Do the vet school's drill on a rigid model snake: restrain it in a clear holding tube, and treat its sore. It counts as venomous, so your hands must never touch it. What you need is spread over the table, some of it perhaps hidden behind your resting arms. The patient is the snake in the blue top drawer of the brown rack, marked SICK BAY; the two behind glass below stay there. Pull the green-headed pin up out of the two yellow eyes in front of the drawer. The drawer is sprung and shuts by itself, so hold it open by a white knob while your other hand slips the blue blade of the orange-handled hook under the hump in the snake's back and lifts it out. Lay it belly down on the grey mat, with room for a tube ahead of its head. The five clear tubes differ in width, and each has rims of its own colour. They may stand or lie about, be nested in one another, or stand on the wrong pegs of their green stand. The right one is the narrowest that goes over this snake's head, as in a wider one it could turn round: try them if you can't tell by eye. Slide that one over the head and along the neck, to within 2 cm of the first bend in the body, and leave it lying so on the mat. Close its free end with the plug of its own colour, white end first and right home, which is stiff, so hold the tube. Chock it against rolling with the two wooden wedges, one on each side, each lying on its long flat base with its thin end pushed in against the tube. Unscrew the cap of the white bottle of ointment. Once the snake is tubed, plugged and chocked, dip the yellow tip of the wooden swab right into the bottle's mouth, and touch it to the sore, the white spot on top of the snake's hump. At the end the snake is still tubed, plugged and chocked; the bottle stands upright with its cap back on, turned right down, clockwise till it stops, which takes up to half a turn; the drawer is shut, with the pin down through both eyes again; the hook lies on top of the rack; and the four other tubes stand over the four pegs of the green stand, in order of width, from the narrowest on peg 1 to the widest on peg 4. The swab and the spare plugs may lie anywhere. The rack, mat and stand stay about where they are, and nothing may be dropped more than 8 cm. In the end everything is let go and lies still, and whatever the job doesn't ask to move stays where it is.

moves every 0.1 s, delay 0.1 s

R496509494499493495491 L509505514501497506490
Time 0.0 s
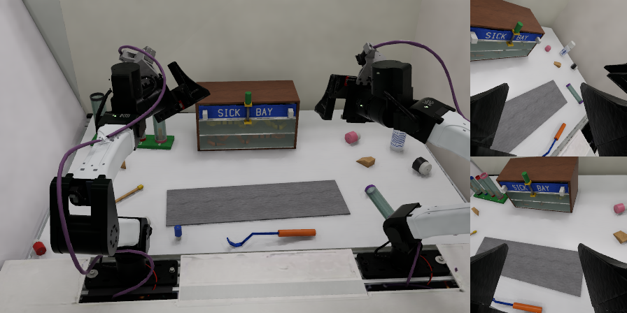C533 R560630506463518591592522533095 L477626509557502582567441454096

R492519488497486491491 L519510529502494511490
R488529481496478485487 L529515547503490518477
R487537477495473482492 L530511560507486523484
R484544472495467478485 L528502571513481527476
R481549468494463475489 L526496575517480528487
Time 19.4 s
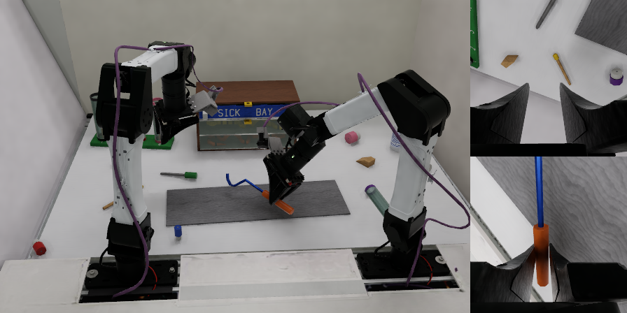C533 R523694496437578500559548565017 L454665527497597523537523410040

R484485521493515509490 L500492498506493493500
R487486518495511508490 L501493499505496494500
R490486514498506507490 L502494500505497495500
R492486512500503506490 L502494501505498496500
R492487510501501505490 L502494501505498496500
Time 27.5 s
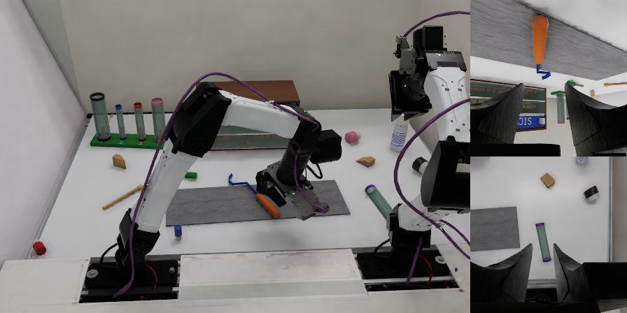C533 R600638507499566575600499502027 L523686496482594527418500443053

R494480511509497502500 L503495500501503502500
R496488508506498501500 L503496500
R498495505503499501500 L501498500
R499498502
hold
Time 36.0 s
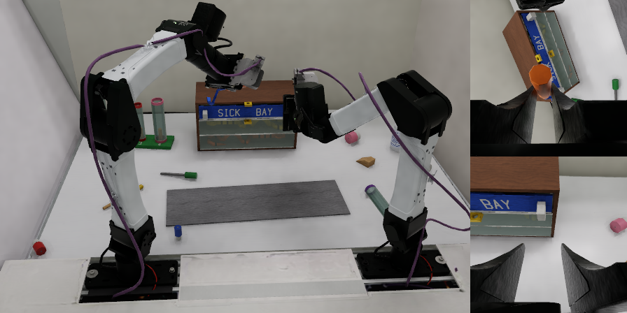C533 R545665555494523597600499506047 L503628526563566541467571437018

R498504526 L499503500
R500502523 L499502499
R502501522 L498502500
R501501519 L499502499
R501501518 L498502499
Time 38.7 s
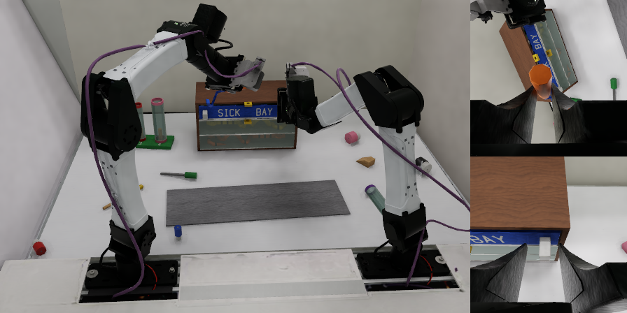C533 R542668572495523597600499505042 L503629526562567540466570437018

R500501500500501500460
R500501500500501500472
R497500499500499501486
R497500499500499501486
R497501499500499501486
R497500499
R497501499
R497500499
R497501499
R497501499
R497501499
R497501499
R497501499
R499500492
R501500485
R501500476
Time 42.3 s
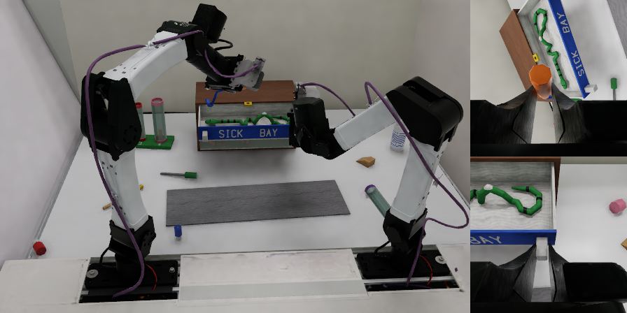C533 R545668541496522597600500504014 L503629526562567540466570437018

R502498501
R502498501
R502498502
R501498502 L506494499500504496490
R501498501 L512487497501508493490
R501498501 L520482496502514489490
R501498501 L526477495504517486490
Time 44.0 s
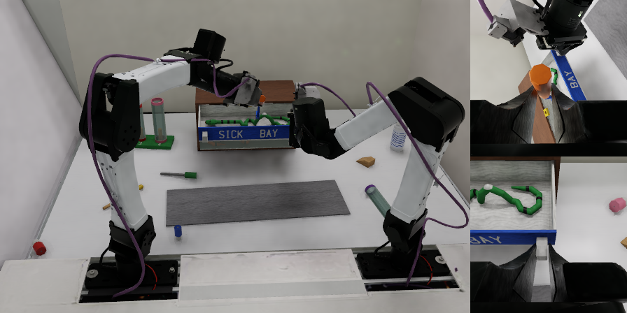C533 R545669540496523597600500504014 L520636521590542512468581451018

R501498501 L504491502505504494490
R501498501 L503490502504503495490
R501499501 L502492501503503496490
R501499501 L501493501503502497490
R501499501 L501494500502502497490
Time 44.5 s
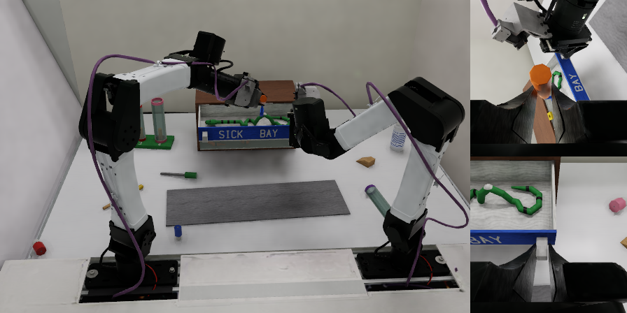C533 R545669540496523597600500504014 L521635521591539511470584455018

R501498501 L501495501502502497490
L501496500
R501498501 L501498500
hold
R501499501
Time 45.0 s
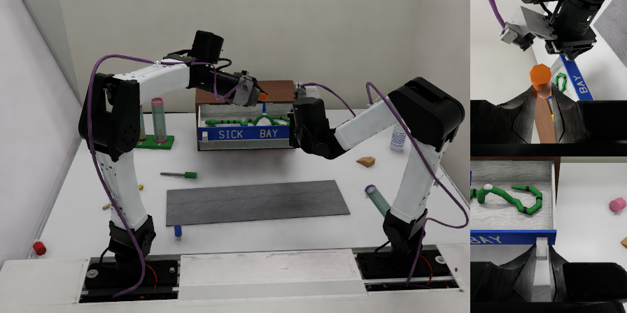C533 R545669540496523597600500504014 L521634521593536510472586457018

R501498501
R501498501
R501499501 L499517499
R501498501 L498532498
R501498501 L498541498
R501499501 L500537501
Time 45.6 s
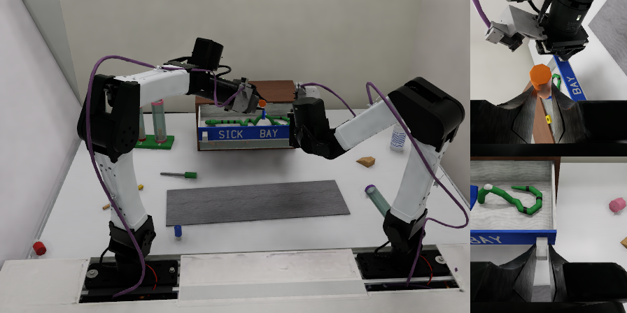C533 R545669540496523597600500504014 L521641520592537509471584455018

R501499501 L501517504503500499490
R501498501 L502503506504501498490
R501499501 L502495506503500498490
R501498501 L502497505
R501499501 L502499508
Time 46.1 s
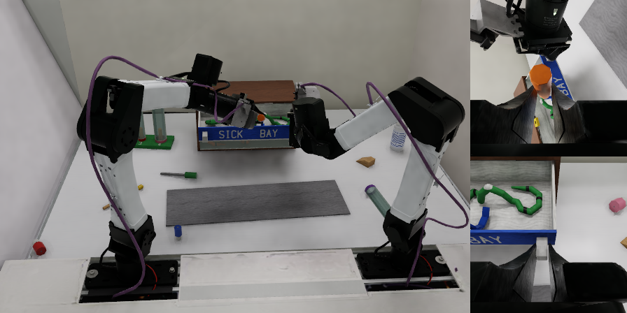C533 R545669540496523597600500504014 L520647520593537510471585456018

R501498501 L502500511
R501498501 L503501515
R501499501 L504501519
R501498501 L505499520
R501498501 L504497520
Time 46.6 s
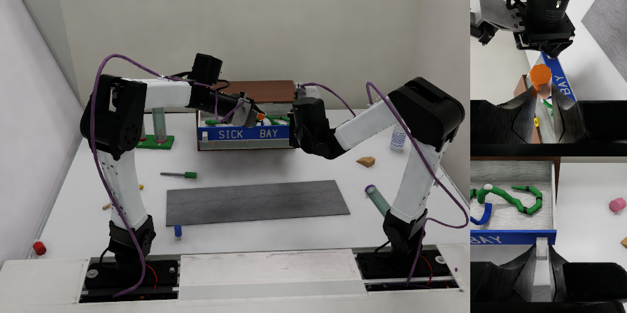C533 R545669540496523597600500504014 L520648522593536510471585456018

L504497519
R501499501 L504497519
R501498501 L503500514
R501499501 L502501509
R501499501 L502495504
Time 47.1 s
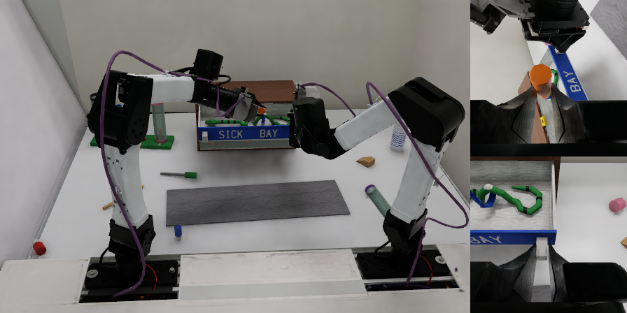C533 R545669540496523597600500504014 L521647528593535511472586457018

R501498501 L502488503
R501498501 L502482503
R501498501 L502481502
R501499501 L501477500
R501499501 L501472498
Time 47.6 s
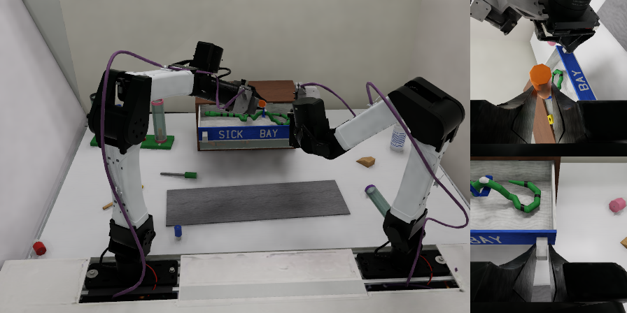C533 R545669540496523597600500504014 L521641529593535511472587458018

R501498501 L501466496
R501498501 L500462494
R501498501 L500461492497501502490
R501498501 L500462490497501502490
R501498501 L501476491496501502490
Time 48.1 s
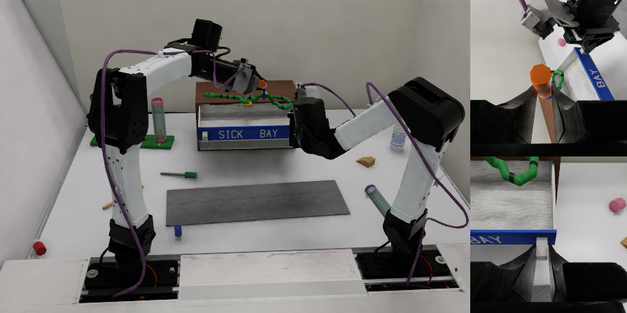C533 R545669540496523597600500504014 L521626529593534511473587459018

R501498501 L502493493495501502490
R501499501 L502506496494500503490
R501499501 L502507497495500503490
L503504499497500502490
R501498501 L503503500
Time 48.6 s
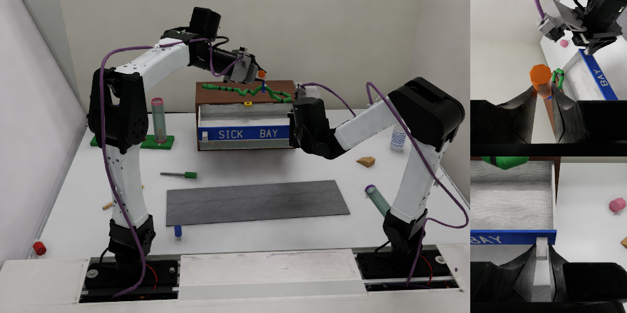C533 R545669540496523597600500504014 L520622527593535511472587458018

R501499501 L503502501
R501498501 L503501501
R501498501 L503500501
hold
R501498501
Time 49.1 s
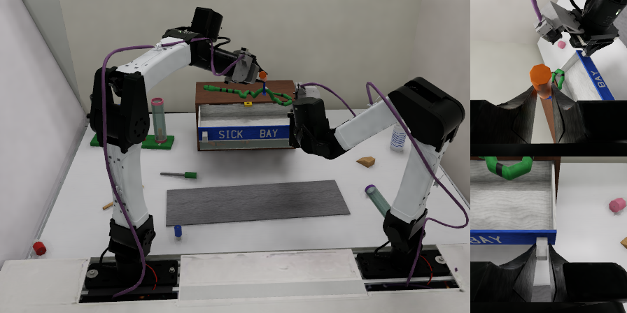C533 R545669540496523597600500504014 L521622527593536509471585457018

R501498501
R501498501 L499501502
R501498501
R501498501
R501498501
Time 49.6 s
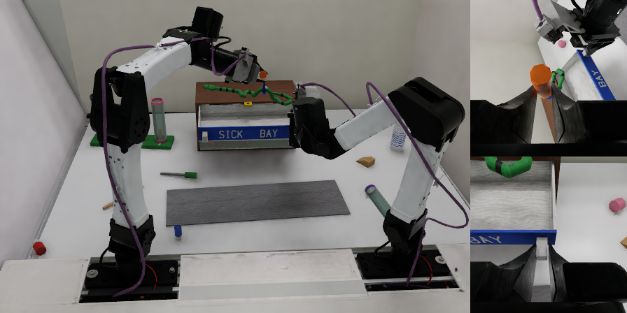C533 R545669540496523597600500504014 L521622527593536510471586457018

R501498501
R501499501
R501499501 L493500496
R501498501 L487500493
R501499501 L479500489
R501498501 L473500483
R501498501 L466498478
R501498501 L465495474501503498490
R500498517 L466495471501504498490
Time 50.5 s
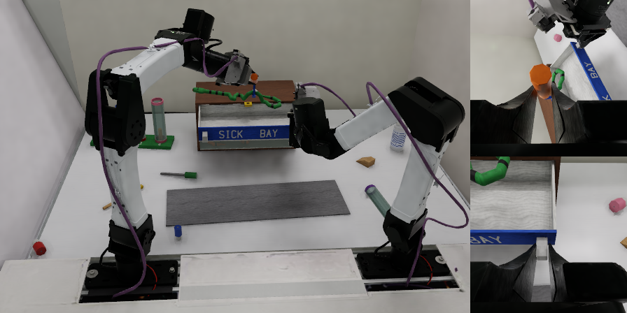C533 R545669540496523597600500504014 L514623526592538513471584455018

R499499532 L467498471500505498490
R496498546 L468500471500505498490
R495498556 L468502470499506498490
R495498558 L469503469499506498490
R496499558 L469502468499506498490
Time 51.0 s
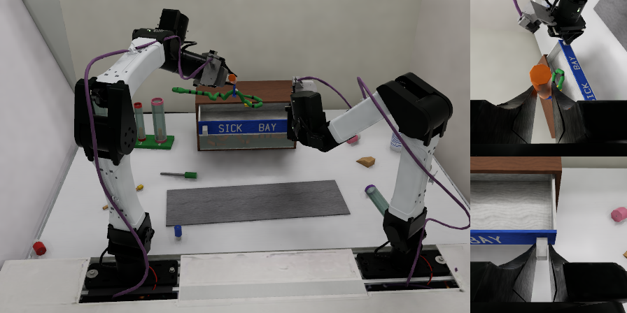C533 R544669551497523597600499504014 L501622521591538515472585456018

R496499552 L480502472499506497490
R496500547 L491501476499506497490
R497500540 L500500480499506496490
R497500536 L501500484498505496490
R497500526 L501499485498504496490
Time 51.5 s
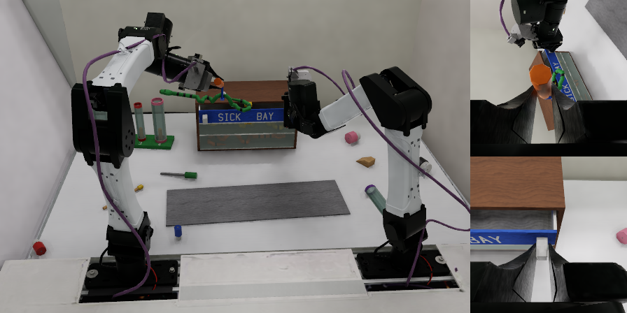C533 R544668566497523597600498504014 L494622517591539513470585457017

R498501518 L501499486498504496490
R498501512 L501498488499503497490
R498501511 L500498492500502497490
R498501511500500502526 L500499497
R498501511500500502526
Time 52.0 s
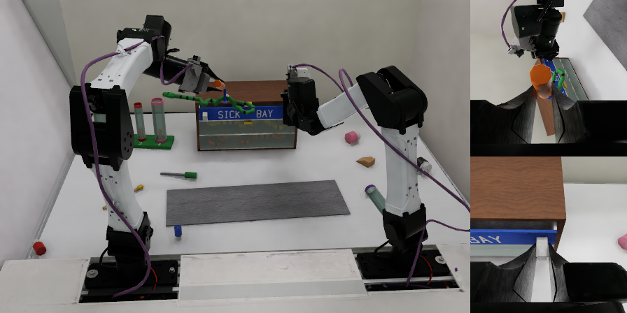C533 R543668569497523597600498504014 L494622513593536510471585457018

R498501509500500502524 L500501502
R497511503497499504500 L500501503
R495521497495498503500 L500501503
R494519495495498503500 L500501503
R495514495496498503500 L500501503
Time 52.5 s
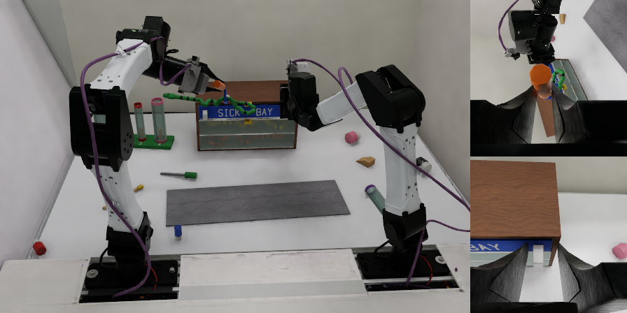C533 R544665573498520598600496502039 L494622512593535509472586457018

R496510495497498503500 L500501503
R497509495497499501500 L500501503
R499508496 L500501503
R499505497 L500501502
R501504498 L500502502
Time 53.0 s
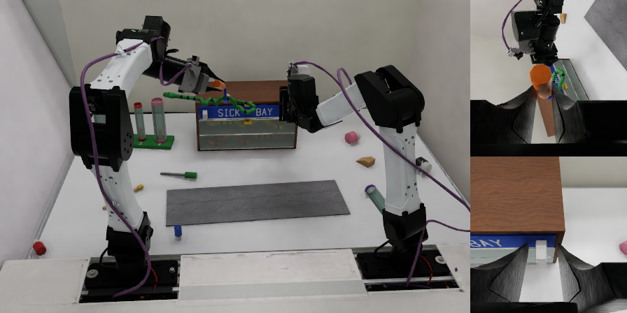C533 R544668573497522598600500503039 L494621513593535510472586458018

R501503499 L500502501
L500502501
L499502501
hold
hold
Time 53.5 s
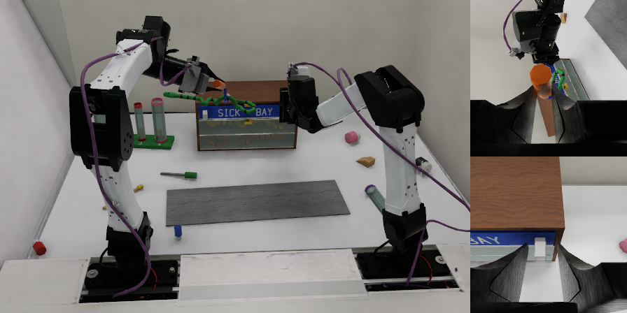C533 R544669572497523597600499503039 L494621513593535510472586458018

R501497490
R501495479
R502492469
R502479464503500502500
R509464465504501504500 L507506494
R518460467503502504500 L514512489
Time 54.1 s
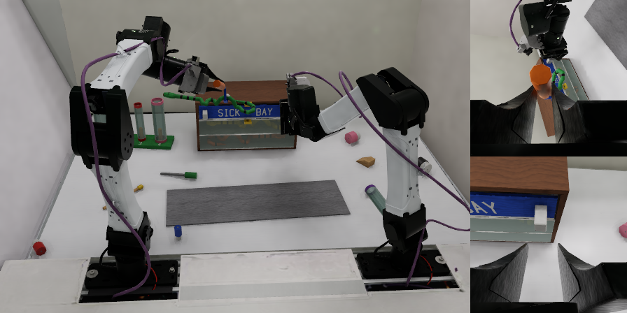C533 R544675564496529596600495505039 L494622513593535510472586457018

R536463461498503503500 L522518483
R548468454494502502500 L527514479
R560472446489501501500 L530511478505498500490
R567474442486501501500 L532512480505496500490
R568479439484500500500 L534516481505495499490
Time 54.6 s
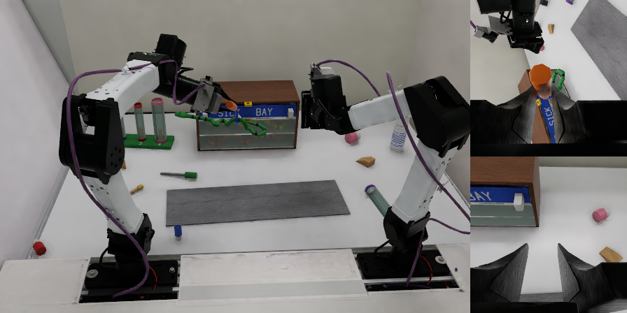C533 R559659547496530595600499504039 L503633504593537505469583454017

R566488435481498498500 L534517484505494499490
R561496434479496497500 L534516487505493498490
R557500435478495497500 L534513488506492497490
R546498442480494497500 L535511489507492496490
R536492449483493498500 L535510488507492495490
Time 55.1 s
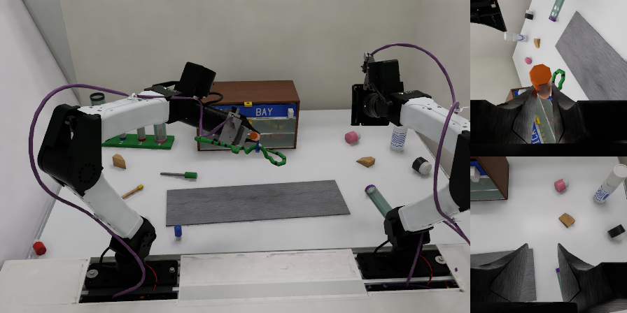C533 R586650525501545589600501499039 L517647492591541502465581453018

R524491458487492499500 L535508489507491494490
R518493465489492499500 L536507490507491494490
R509494474493492500500 L535506491506491494490
R503493481496492500500 L534506494506491494490
R498491489499493500500 L530505497505491493490
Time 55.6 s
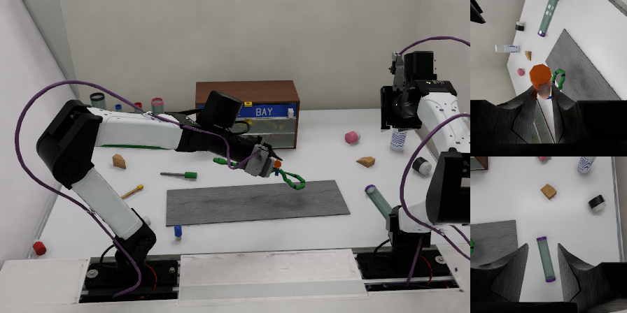C533 R599649512500559581600501499039 L529658481590543503463581454018

R497489494501494499500 L526501498505491493490
R497488497503496499500 L522496500505492492490
R498487499504497499500 L520491501505493492490
R499487500504498499500 L515489503505494492490
R499487500504498499500 L512488504504494492490
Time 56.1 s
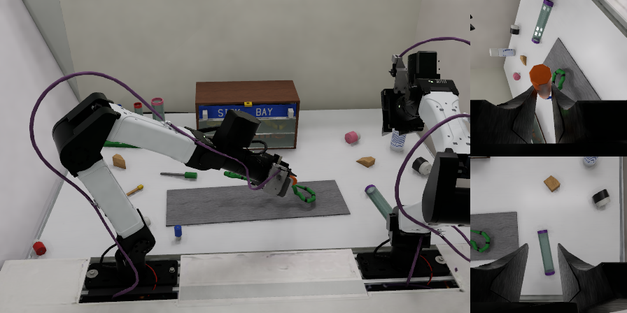C533 R598650510497562579600501503039 L537665476590543506464581455018

R499488500504498499500 L508487504504495493490
R500491500503499500500 L507486504503496493490
R500496500 L506486504503496494490
L505486504503496494490
L505487503503497494490
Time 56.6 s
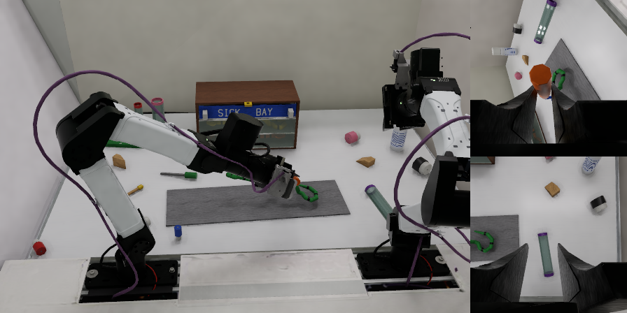C533 R598646510496559581600501505039 L538665477590542508466582455018

L505487503503497494490
L505488502502498495490
L503491502502498496490
L502494502
L501496501
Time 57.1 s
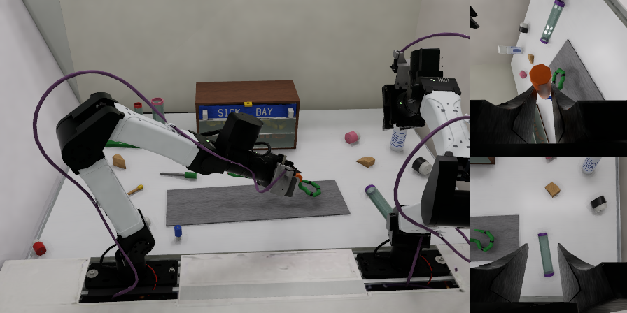C533 R598646510496559581600501505039 L539662477592538511471585456018

hold
hold
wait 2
L499511499
L499521499
L500528499
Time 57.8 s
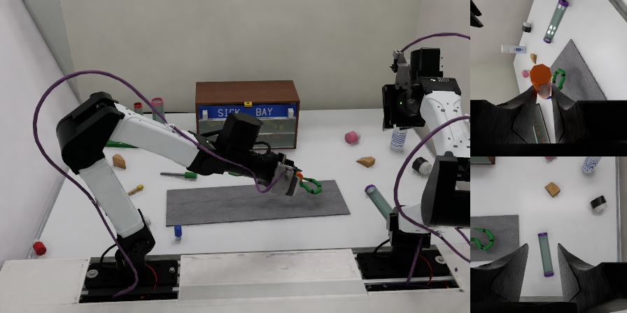C533 R598646510496559581600501505039 L540662478592536512472585456018

L502528500
L503521501
L504515502
L504512502501500497490
L503513502
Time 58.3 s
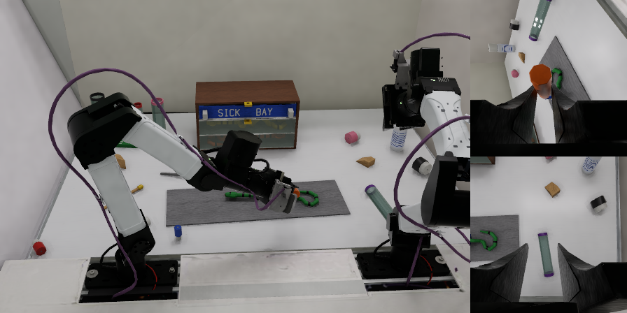C533 R598646510496559581600501505039 L539674477592538512470584455018

L502510501
L502506501
L501502491
L500502482
L498504473
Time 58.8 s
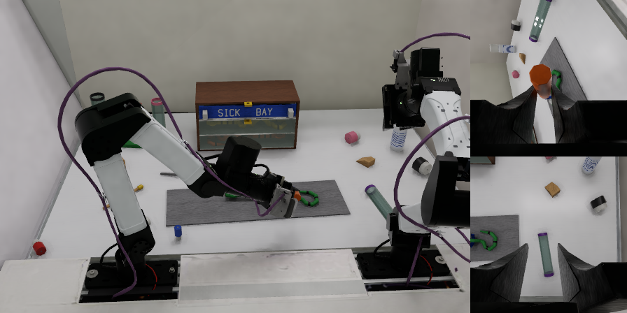C533 R598646510496559581600501505039 L539676477592536513472585456018

L496501473
L496496485
L497495496500497499490
L497485503500497500490
L497474504
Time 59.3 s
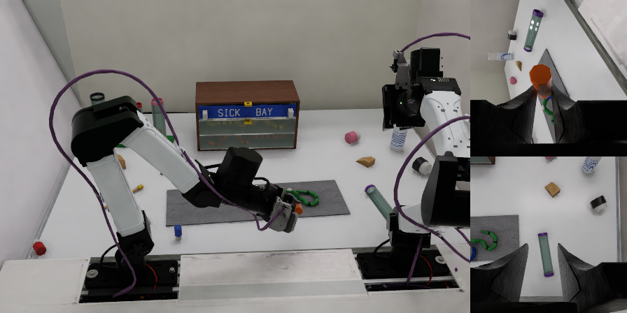C533 R598646510496559581600501505039 L539677467592537510471585457018

L498462503
L501454503
L501467502
L498487501498499504490
L496504500498499506490
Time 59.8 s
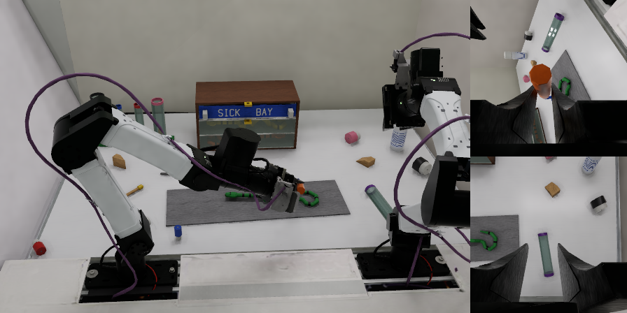C533 R598646510496559581600501505039 L540663468594532512475587458018

L497506501498499505490
L499501501498499503490
hold
L500498501
L501496501
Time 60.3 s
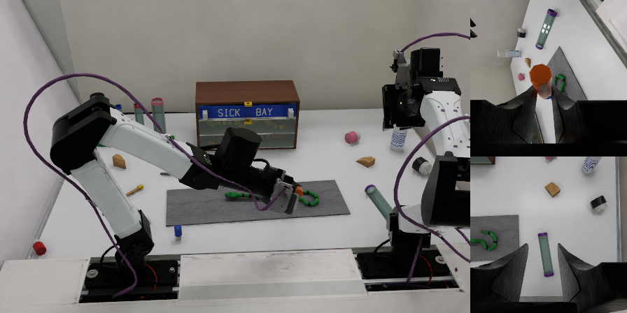C533 R598646510496559581600501505039 L539665468592537512471585456018

L501496501
L500498501
hold
hold
L498486514502497501490
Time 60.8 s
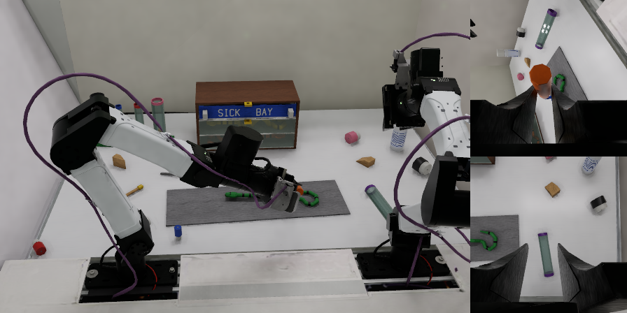C533 R598646510496559581600501505039 L539665468592538512471585456018

L495473527503494503490
L491459543505489506490
L487453554507487508490
L481458562508484513490
L478468568507483517490
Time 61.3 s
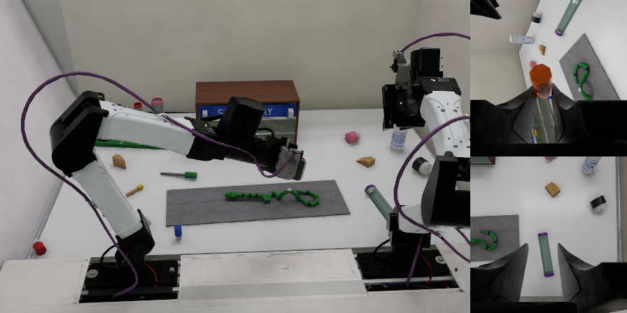C533 R598646510496559581600501505039 L539651478590537521475586455018

L476481575507481521490
L476492579506480524490
L474500581506479525490
L474501582506479524490
L473502584507478523490
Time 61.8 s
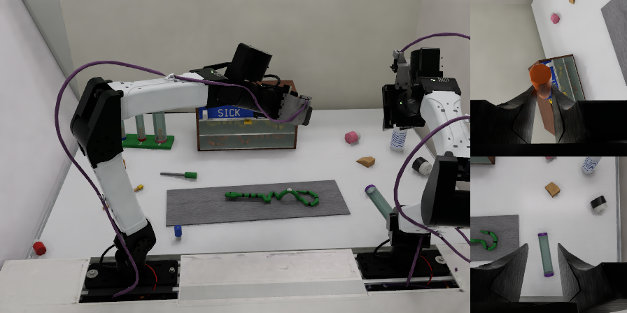C533 R598646510496559581600501505039 L533632511573546550475587457018

L473502586507478523490
L473505587507477523490
L472507588507477523490
L471515587507476523490
L470521587507476523490
